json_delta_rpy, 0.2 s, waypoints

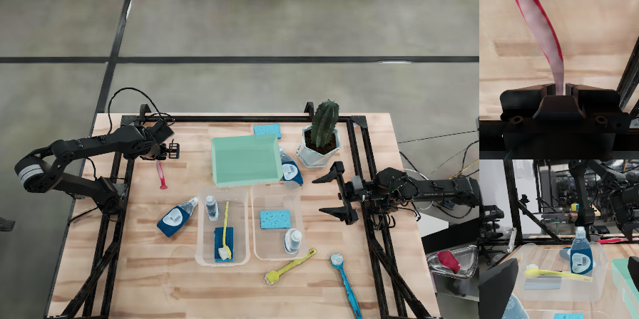R -23 -215 211, -11 99 3, 99 12 -4, 80. L 184 312 64, 33 0 -94, 2 100 1, 10. Camera -297 13 1043, 42 0 -91, 0 -100 0

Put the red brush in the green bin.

{"right": {"position": {"x": 0.0, "y": 0.0, "z": -0.2}}, "left": {"position": {"x": 0.2, "y": -0.5, "z": 1.8}, "rotation": {"roll": 0.0, "pitch": -0.1, "yaw": 0.4}, "grip": 0.00}}
